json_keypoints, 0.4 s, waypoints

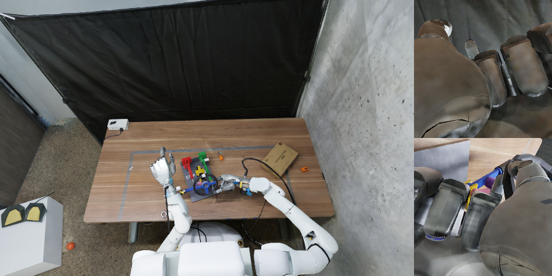R 391 -33 179, -48 77 -43, -82 -23 52, 9, tips -37 -154 228, -36 -170 229, -13 -144 130, 6 -146 130, 25 -150 123. L 522 190 385, 91 2 -41, 30 66 69, 26, tips -36 145 235, -35 177 234, -12 143 138, 9 144 134, 28 149 125. Camera -86 2 1391, 56 -1 -83, -4 -100 -2
{"right": {"points": [449.0, -125.5, 230.3, 403.4, -30.2, 171.6, 379.4, -36.8, 186.6], "thumb": [-36.9, -154.3, 227.9], "index": [-36.2, -170.4, 229.0], "middle": [-13.3, -144.2, 130.4], "ring": [6.0, -145.7, 130.1], "little": [24.7, -150.5, 122.7]}, "left": {"points": [412.5, 186.9, 434.2, 528.6, 204.7, 400.5, 515.1, 174.6, 368.9], "thumb": [-35.9, 144.7, 234.8], "index": [-35.3, 177.3, 234.0], "middle": [-12.1, 143.0, 138.0], "ring": [8.6, 144.0, 133.6], "little": [28.4, 149.3, 125.4]}}

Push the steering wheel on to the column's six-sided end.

{"right": {"points": [460.0, -121.9, 224.1, 410.8, -27.5, 167.8, 394.3, -32.1, 178.2], "thumb": [-36.9, -154.2, 227.9]}, "left": {"points": [412.4, 186.9, 434.3, 529.0, 205.8, 401.9, 514.5, 173.6, 368.0], "thumb": [-35.6, 145.4, 234.6], "index": [-35.1, 176.4, 233.8], "ring": [8.7, 143.8, 133.7], "little": [28.3, 149.5, 125.3]}}
